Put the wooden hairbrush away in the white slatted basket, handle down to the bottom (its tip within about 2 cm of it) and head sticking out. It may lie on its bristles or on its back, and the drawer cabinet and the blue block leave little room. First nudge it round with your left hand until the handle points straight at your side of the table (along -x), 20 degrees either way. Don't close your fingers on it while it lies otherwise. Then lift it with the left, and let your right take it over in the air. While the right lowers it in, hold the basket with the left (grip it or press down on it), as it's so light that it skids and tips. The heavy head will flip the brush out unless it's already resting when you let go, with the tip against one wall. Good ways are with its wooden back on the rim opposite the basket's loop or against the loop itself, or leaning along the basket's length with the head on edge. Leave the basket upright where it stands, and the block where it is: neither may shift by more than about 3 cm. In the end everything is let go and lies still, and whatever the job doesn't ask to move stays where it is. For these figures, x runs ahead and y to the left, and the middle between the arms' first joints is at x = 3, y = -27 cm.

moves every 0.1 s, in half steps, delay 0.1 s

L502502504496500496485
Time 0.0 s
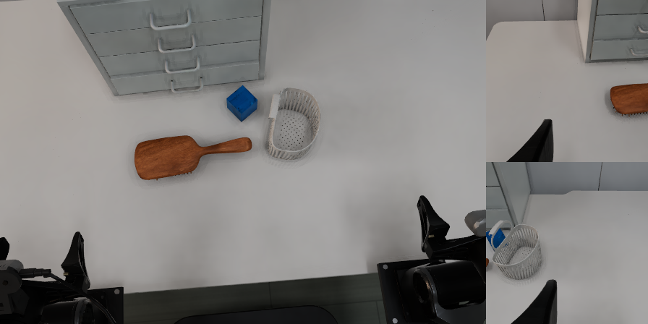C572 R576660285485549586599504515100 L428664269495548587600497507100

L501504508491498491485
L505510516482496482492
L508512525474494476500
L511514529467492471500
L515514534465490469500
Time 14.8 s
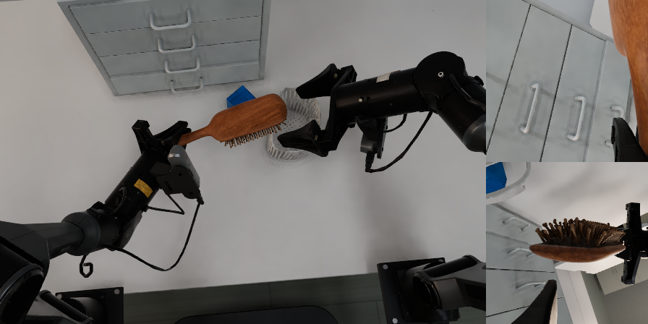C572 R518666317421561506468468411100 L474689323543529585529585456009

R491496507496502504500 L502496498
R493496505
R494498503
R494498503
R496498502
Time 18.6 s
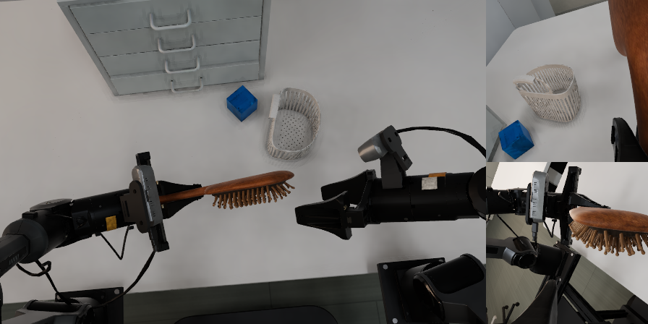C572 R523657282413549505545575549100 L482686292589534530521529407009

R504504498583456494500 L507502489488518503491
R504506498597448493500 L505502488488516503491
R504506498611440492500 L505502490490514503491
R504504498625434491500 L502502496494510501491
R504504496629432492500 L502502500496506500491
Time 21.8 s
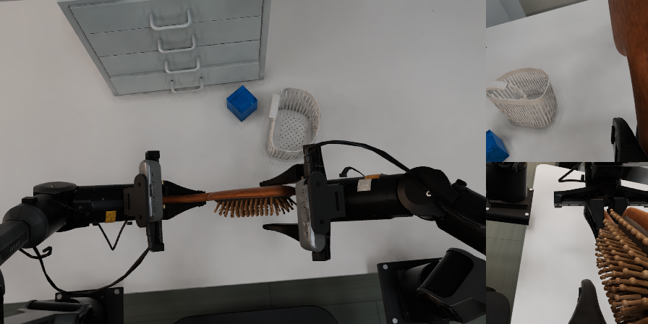C572 R507666283416553505493479598048 L483686289591538515507522403009

R490498497498498500460 L498502504
R492496497498498502460 L498502504
R492494497498498502460 L498500504
R494494497 L500500504498496500540
R494494497 L500502504498496500540
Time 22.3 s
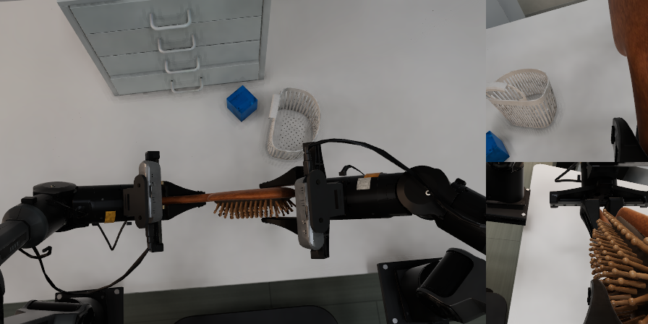C572 R507666283416553505493479598042 L483686290591538515507522403013

R496496498 L500502502498498500532
R498494502 L498504498502502502512
R500494504 L498506496
R500494504 L500504496
R500496504 L500504496
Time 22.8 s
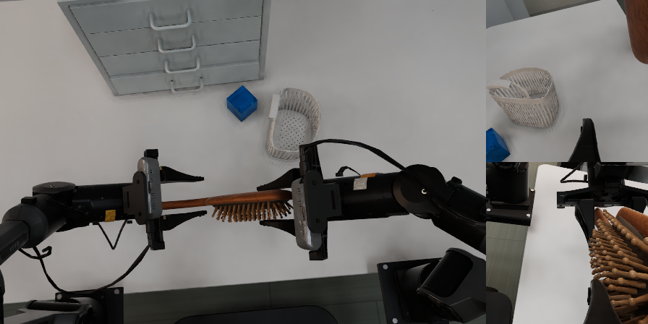C572 R506667282416554503492481598042 L483686290591537517510520403048

R500496504 L500504496
R502494504 L498504498
R506492503 L498504498
R524482502
R542474500
R564464498
R577462493
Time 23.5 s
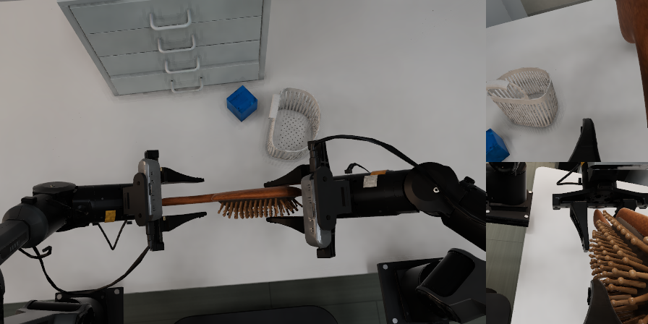C572 R510663283415553504493480598042 L483686290591538516509521403048

R561476492
R553484493492504495490
R550486501486512495490
R543488510476524494490
R533494511468528493490
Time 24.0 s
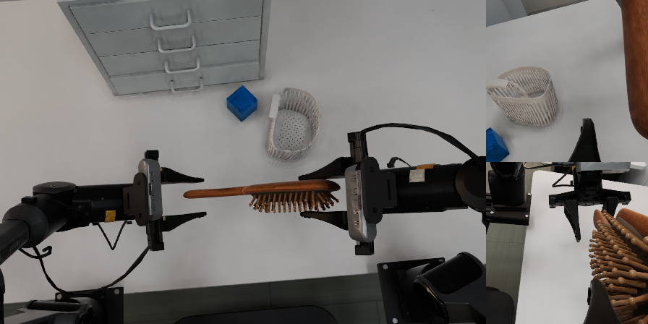C572 R521656284415552506497484599042 L483686290591538516509521403048

R527498515464534495490 L501498508500498500500
R524500518462538495490 L501500516498496500500
R522500520464538497490 L501500538496490502500
R522502522464540497490 L499498556494484501500
R522502522464540499490 L499496572494480499460
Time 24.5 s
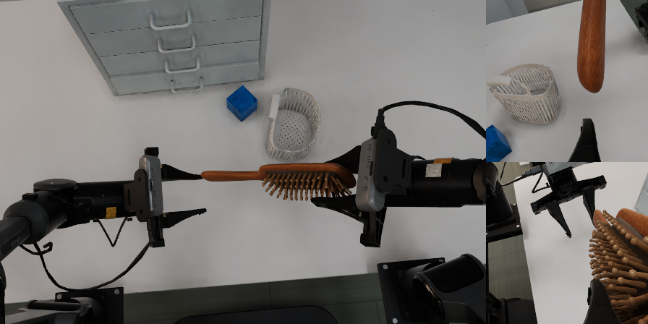C572 R525654288418556513520508598042 L482687293590539518510520403048

R524502522464540499490 L503496575492478499460
R524502522464540499490 L507496577492480499465
R524502522464540499490 L509496577492480497484
R524504524464540499490 L515496576492482497500
R524506524466540501490 L519498574492482497500
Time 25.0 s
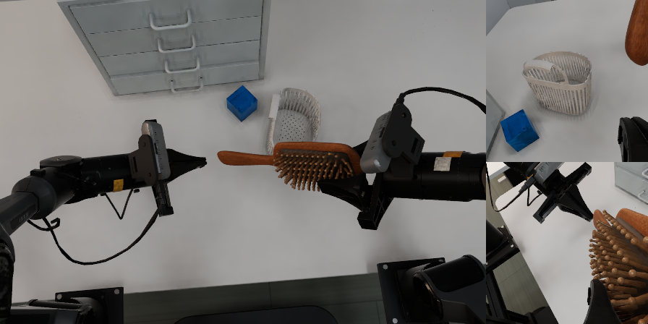C572 R528653292422559520545531584042 L483687307587541527522516404000

R526508526466540501490 L525498573492484497500
R526510526464542501490 L530498571492486495500
R526510526464542501490 L534498567492490495500
R526510528464542501490 L540498564492490495500
R525512530464542501490 L547498561494492495500
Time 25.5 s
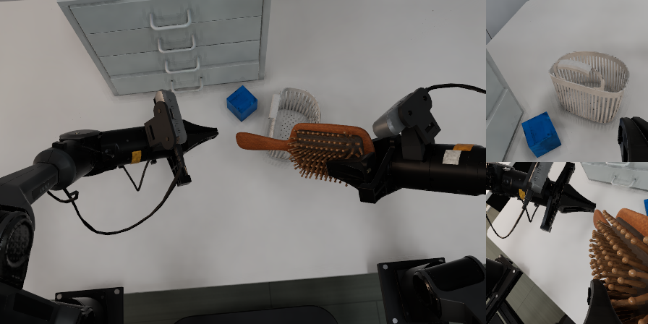C572 R532652296426562527563549560042 L488688321585541532530511405000

R525514530464542501490 L551500557494492495500
R525516530464542501490 L553500553494494495500
R527518531466542503490 L556500549494496495500
R527518533466542503490 L560500544495496493500
R527518533466542503490 L563502540495496493500
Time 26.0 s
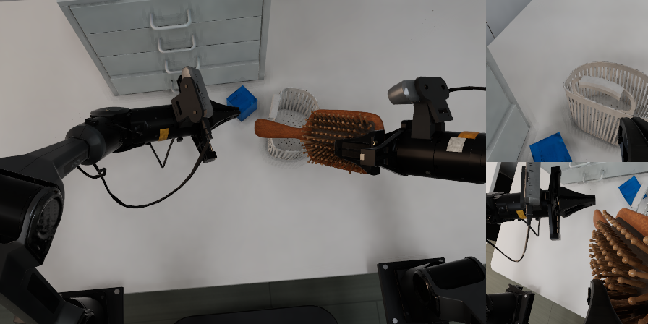C572 R536652302432566532573563527042 L498690331585542533533507406000

R527520533466542503490 L565502534495496493500
R529520531466544503490 L567502532497498494500
R531522531466544503490 L570502528497498494500
R529520531468542501490 L568502524497498494500
R524518522476530500490 L549500517496498496500
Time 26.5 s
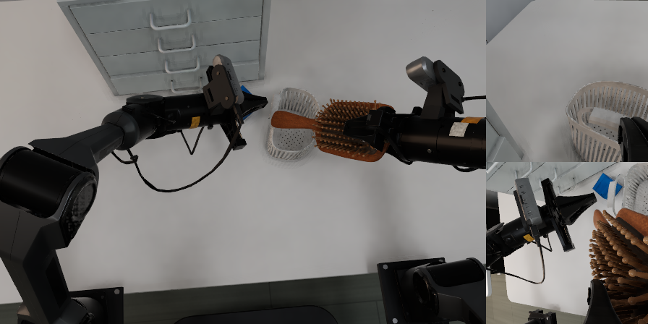C572 R540654307438570534572568491042 L510694337586540531533504406000

R524518522478530500490 L539504514
R524520522478530500490 L535508513496498496500
R524520520480528500490 L531506511
R522518518482526500490 L523508508
R522518518484524499490 L516506505
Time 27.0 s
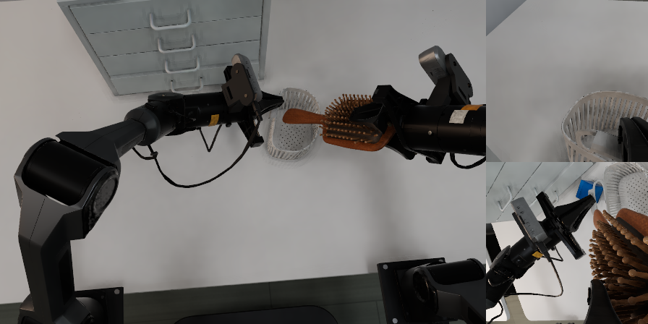C572 R543656311442574535566567468042 L517697339586541530533501405000

R520516518484522499490 L512506505
R521516516486520499490 L512508505
R519516514488518499490 L510514501
R517516512488518499490 L508520499
R515514509490514497490 L506520499
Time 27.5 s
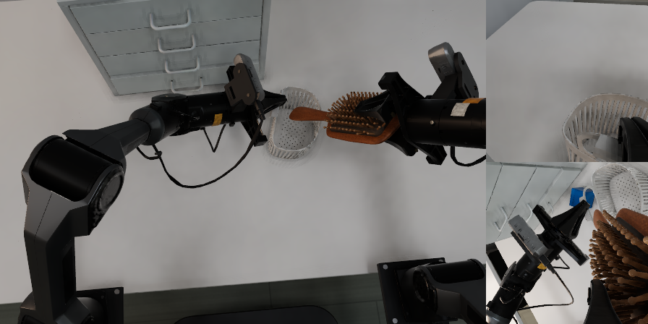C572 R545657313445576535560565454042 L519698341587538531534501406000

R513512509494508495490 L504522496
R513512507496504496490 L502524496
R512512505498504496490 L502524496
R512514503498502496490 L502522496
R510512503 L502522496
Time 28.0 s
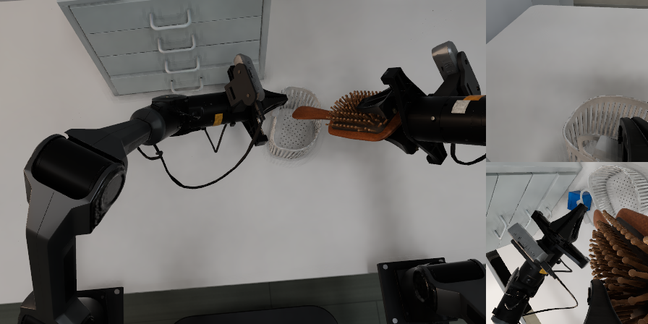C572 R545657314446576536558564450042 L519698341587537532534501406000

R508512503 L502524496
R506512501 L502522496
R504508500 L501522494
R502506500 L501522494
L501520494
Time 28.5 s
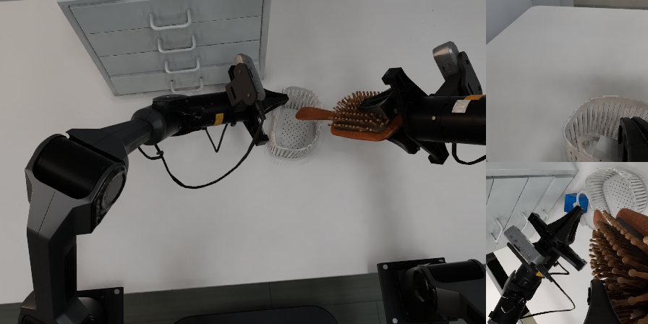C572 R546658314447577535559563449042 L519698341588536532534501406000

L499520494
L499518494
L499518494
L499518494
R499510506500498498490 L499518494
R497522510500494498490 L499518494
R494546522500484496490 L499518494
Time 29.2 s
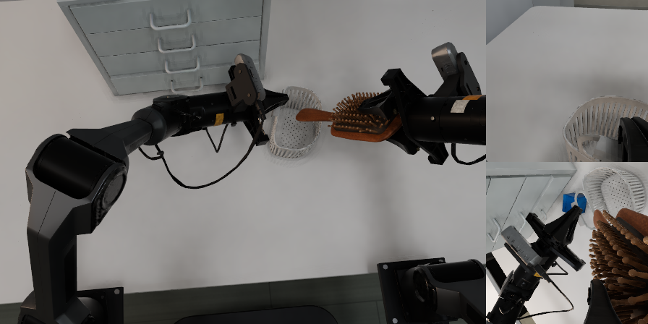C572 R547659314448578534559563449042 L519698341588536532534501406000

R491564529500478496490 L499518494
R492546523500484498490 L499518494
R492548525502482498490 L499518494
R489554529502478498490 L499518494
R491548527502480500490 L499518494
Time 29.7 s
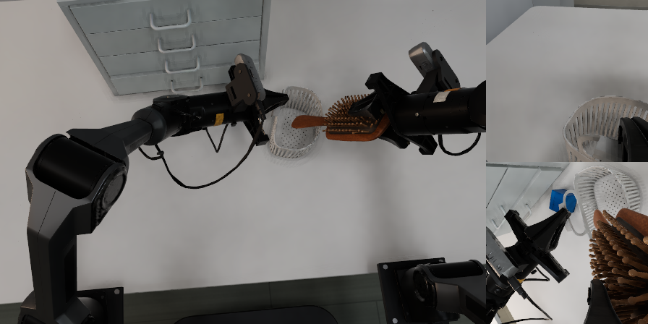C572 R546671319447580527568559457042 L519698341588536532534501406000

R491554529500480500490 L499518494
R489560531500478500490 L499518494
R490548525500482500490 L499518494
R492544523502484502490 L499518494
R492538521502486502490 L499518494
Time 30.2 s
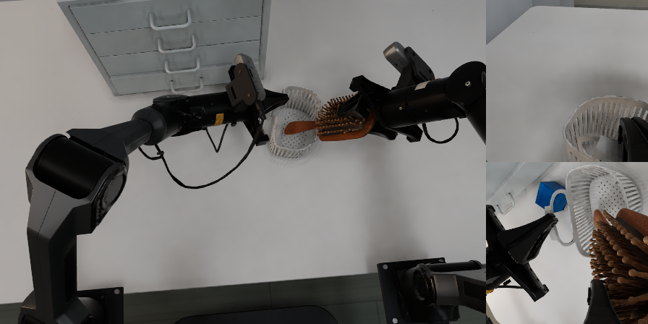C572 R545683324445582517575558468042 L519698341588536532534501406000

R492528517502488502490 L499518494
R493524515502490504490 L499518494
R495520514504492504490 L499518494
R495514514504494504490 L499518494
R495512510503498506490 L499518494
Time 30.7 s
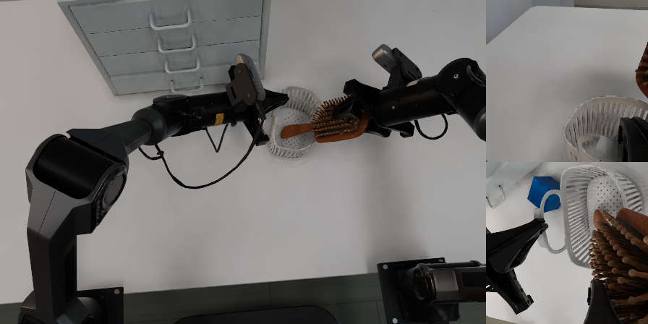C572 R544691327443581513577558474042 L519698341588536532534501406000

R495510506503498508490 L499518494
R496510504503500510490 L499518494
R496512502503500512490 L499518494
R496512500503500512490 L499518494
R496508500501500512490 L499518494
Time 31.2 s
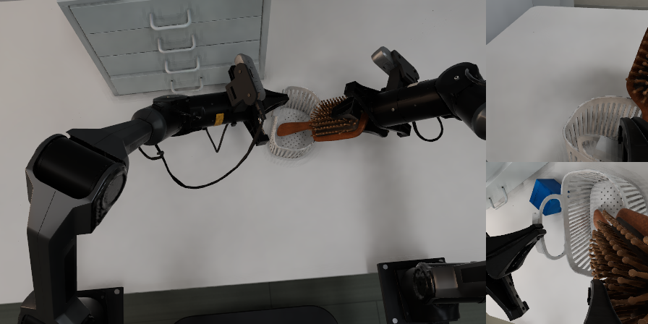C572 R544694328439578514575562477042 L519698341588536532534501406000

R496506498501500510490 L499518494
R496506498501500508490 L499518494
R496506498 L499518494
R496502498 L499518494
R496502496 L499518494
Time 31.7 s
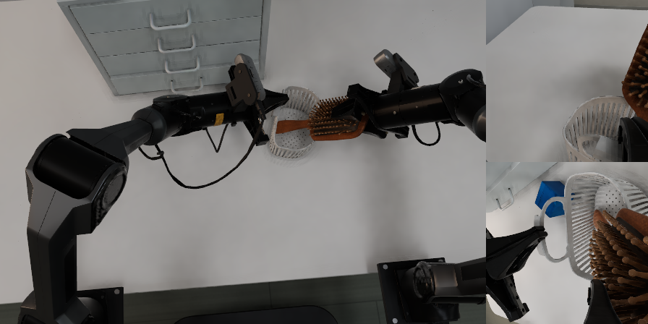C572 R544695329436575516572566479042 L519698341588536532534501406000

R496502496 L499518494
R496502498 L499518494
R496500498 L499518494
R496500498 L499518494
L499518494
L499518494
L499518494
R498500498498500500529 L499518494
R498500498498500500529 L499518494
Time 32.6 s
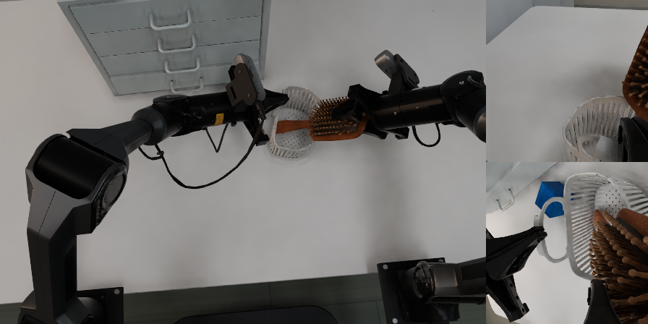C572 R544696329436575517572566478044 L519698341588536532534501406000

R498500498498500502525 L499518494
R498498500500500500506 L499518494
L499518494
L499518494
L499518494
R514484495 L499516494
R527468492 L499514494
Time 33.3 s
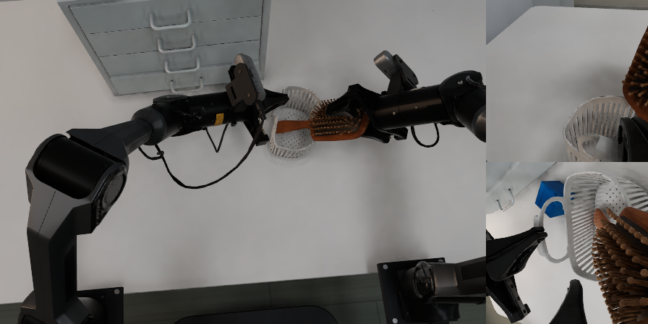C572 R544696329435575516571566477070 L519698341588536532534501406000

R543448488 L499502494
R555434487 L499490494
R555432489 L499484494
R553432489504500498500 L481462488
R553432487507504495500 L463440483
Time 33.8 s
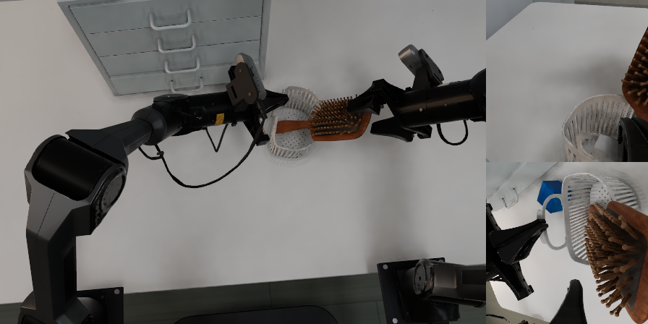C572 R552687326435575516571567476070 L519698341587539532534500406000

R539450492507504495500 L459438484
R522470496506502497500 L468436495505500494500
R510486499 L476440502505500492500
R508488501 L482444500505500490500
R506488501 L484444499505500490500
